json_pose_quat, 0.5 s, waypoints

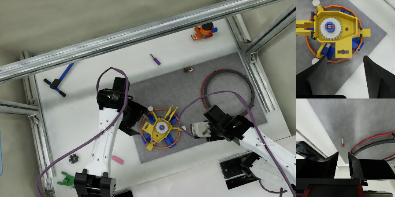R 177 -248 57, 1 0 -100, 98 -17 1, 33. L 291 82 136, -25 -22 -94, -67 74 0, 69. Camera 233 70 956, 18 -5 -98, -28 -96 0
{"right": {"position": [0.177, -0.248, 0.057], "rotation": [0.002, 0.766, 0.643, 0.002], "gripper": 0.033}, "left": {"position": [0.291, 0.082, 0.136], "rotation": [0.157, 0.355, -0.920, 0.060], "gripper": 0.069}}

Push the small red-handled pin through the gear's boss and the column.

{"right": {"position": [0.175, -0.248, 0.052], "rotation": [-0.002, 0.766, 0.643, -0.003]}, "left": {"position": [0.289, 0.080, 0.132], "rotation": [0.157, 0.354, -0.920, 0.063]}}
